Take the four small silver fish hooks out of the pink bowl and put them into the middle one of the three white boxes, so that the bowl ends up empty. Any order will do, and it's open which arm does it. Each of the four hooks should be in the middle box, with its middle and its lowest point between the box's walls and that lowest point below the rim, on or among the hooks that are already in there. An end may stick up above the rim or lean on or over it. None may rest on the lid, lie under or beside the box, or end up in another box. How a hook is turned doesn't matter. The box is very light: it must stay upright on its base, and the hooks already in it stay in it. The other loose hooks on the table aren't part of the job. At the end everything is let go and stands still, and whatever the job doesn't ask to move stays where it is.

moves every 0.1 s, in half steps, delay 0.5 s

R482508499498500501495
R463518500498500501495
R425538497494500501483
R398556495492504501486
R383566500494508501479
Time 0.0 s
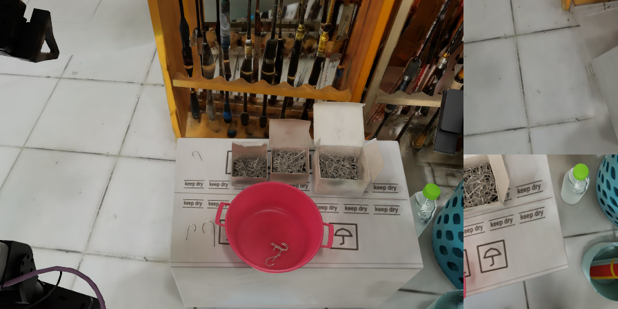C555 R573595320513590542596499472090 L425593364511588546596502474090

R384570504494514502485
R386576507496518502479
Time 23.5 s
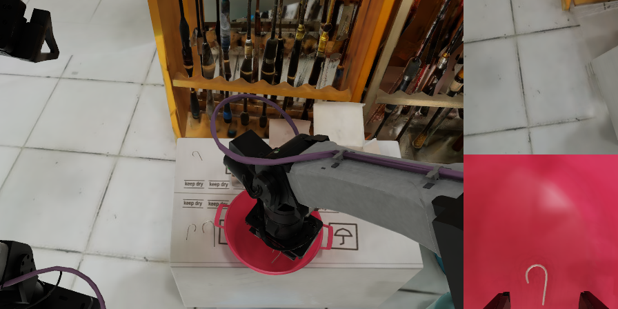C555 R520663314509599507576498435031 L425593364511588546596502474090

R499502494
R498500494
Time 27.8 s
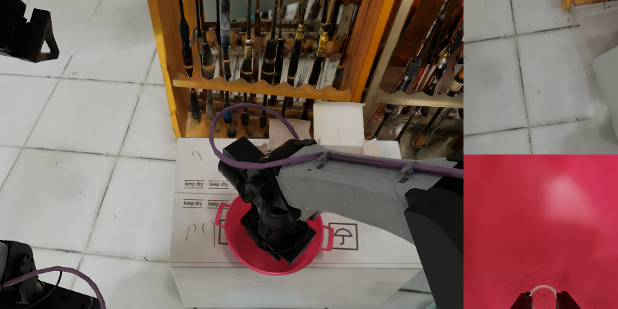C555 R517659318508600504571497430010 L425593364511588546596502474090

R497464512509496505500
R495464515509498507500
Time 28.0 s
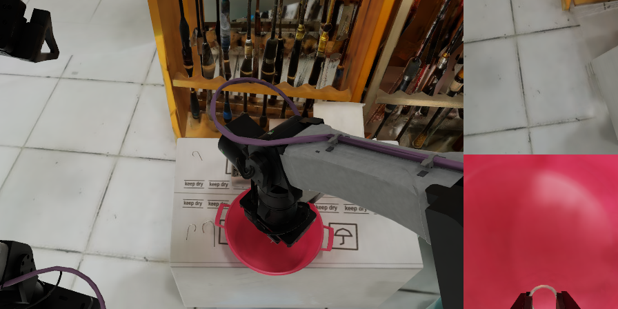C555 R518654319508600503571496430010 L425593364511588546596502474090

R495466515509498507500
R497472512509498505500
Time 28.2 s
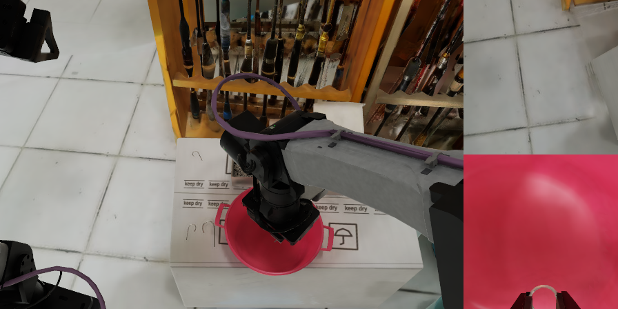C555 R519654318509600502571494430010 L425593364511588546596502474090

R497484508
hold
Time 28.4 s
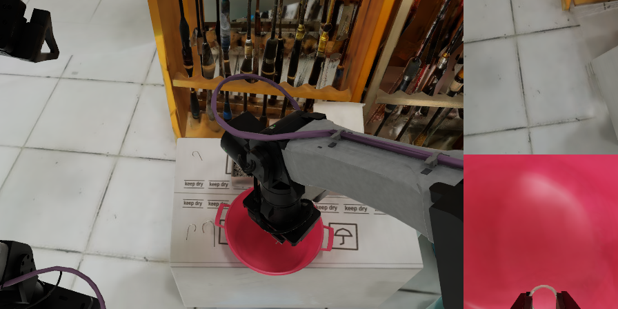C555 R519654318510600501572494431010 L425593364511588546596502474090

hold
hold
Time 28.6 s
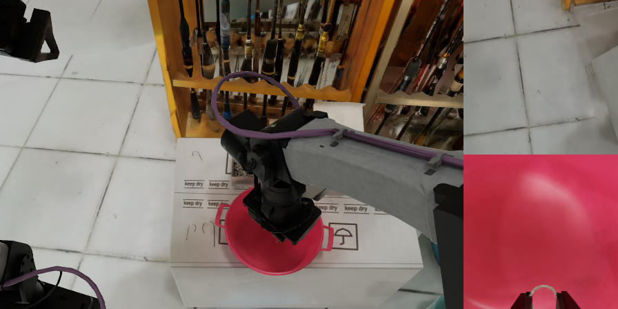C555 R519652319508600503572496431010 L425593364511588546596502474090

hold
hold
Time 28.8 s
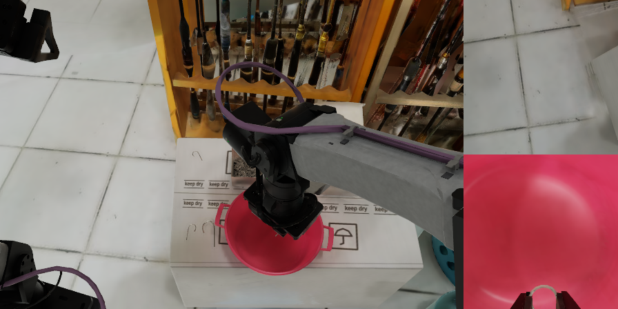C555 R518649320507600506572499431010 L425593364511588546596502474090

hold
hold
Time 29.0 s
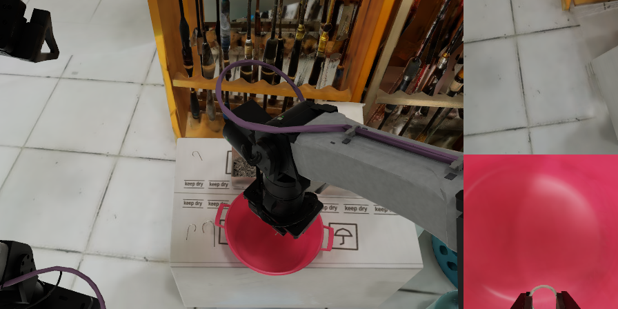C555 R518649320507600506573499431010 L425593364511588546596502474090

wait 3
R502486504503498497500
R503468507507494495500
R511442532512486488500
R521422554519478483500
R534428585524472479500
R546450602524468475500
R558490612521468472500
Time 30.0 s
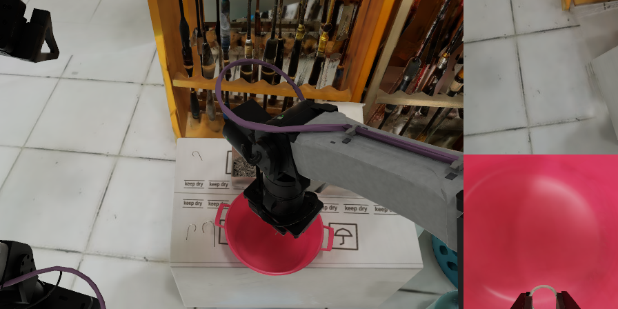C555 R518648321507599507573499431010 L425593364511588546596502474090

R556522617521466472500
R547554615522466475500
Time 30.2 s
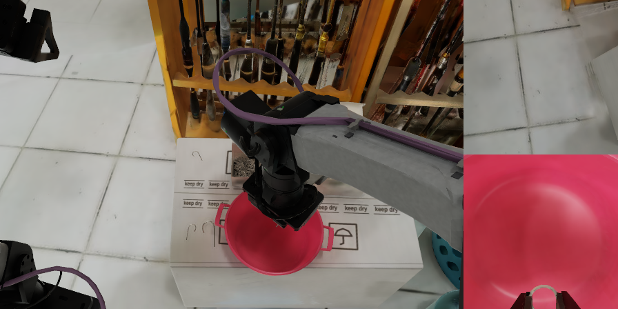C555 R518642325509599512576501435010 L425593364511588546596502474090

R536568620526466480500
R523588601521474487500
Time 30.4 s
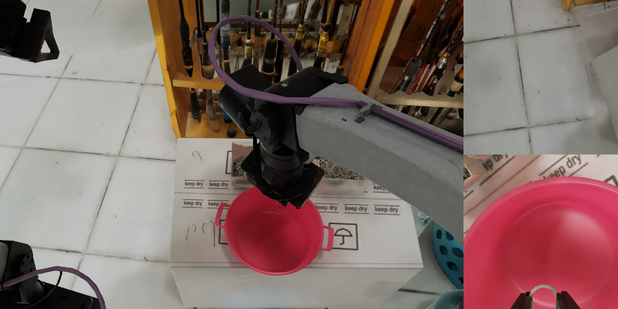C555 R520635333511597522580505440010 L425593364511588546596502474090

R515608581512484493500
R506594554509490496500
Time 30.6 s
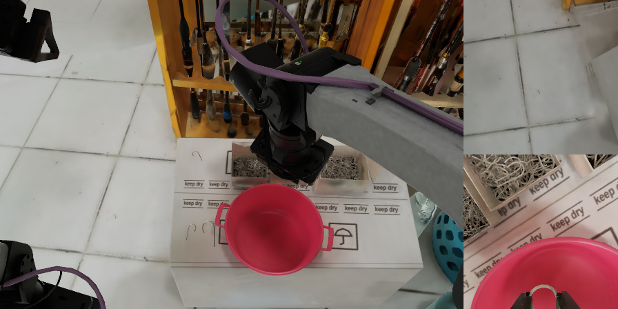C555 R525636341516595526584500445010 L425593364511588546596502474090

R500574535508494499500
R498542520506496499500
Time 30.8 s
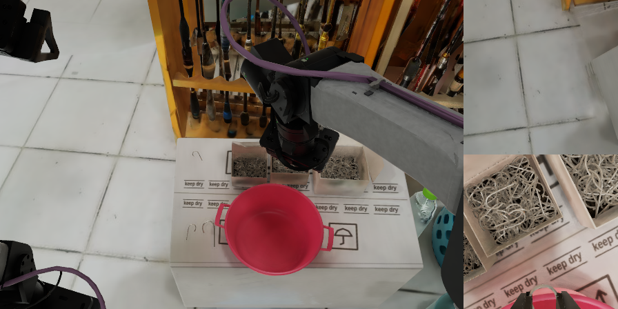C555 R529639349518593532588499452010 L425593364511588546596502474090

R498522516507498501500
R500518511
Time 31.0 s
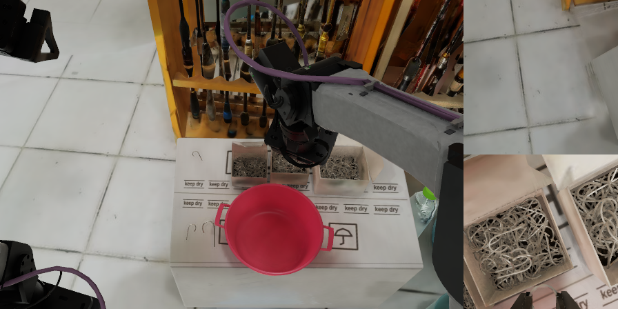C555 R531647355520592535590498456010 L425593364511588546596502474090

R502520506
R503520503499500498510
